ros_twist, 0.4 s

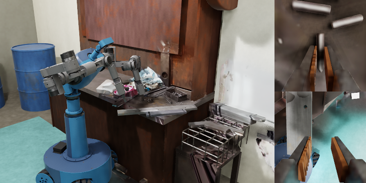R 359 -116 129, 30 17 -94, 51 -86 1, 21. L 379 206 16, 21 14 -97, 54 -84 0, 7. Camera 995 -1614 780, -32 88 -34, 94 34 0

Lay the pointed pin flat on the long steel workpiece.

right_twist: {linear: {x: 0.000, y: 0.000, z: 0.000}, angular: {x: 0.00, y: 0.00, z: 0.00}}
right_gripper: {position: 0.021}
left_twist: {linear: {x: 0.031, y: -0.040, z: 0.056}, angular: {x: 0.00, y: -0.02, z: -0.25}}
left_gripper: {position: 0.000}
